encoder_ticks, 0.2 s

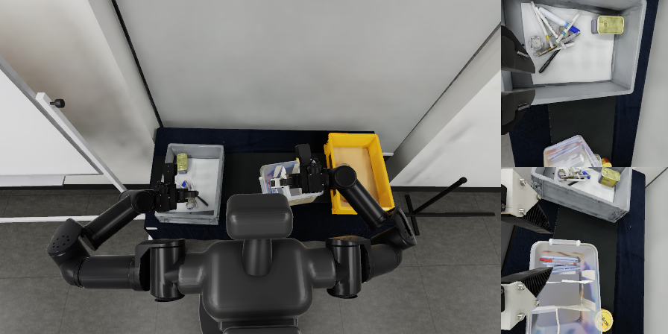R joints -25 -50 27 -119 -132 56 -72, 426 -132 267, 34 27 -90, 18 -96 -22, 64. L joints -22 78 -46 -119 107 32 28, 395 250 246, 42 -30 -85, -12 -95 28, 24. Camera -124 36 1492, 46 -3 -89, -2 -100 2
1765,1477,2357,691,552,2680,1224,64,1802,2931,1525,690,3264,2410,2370,24

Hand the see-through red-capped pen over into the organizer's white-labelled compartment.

done
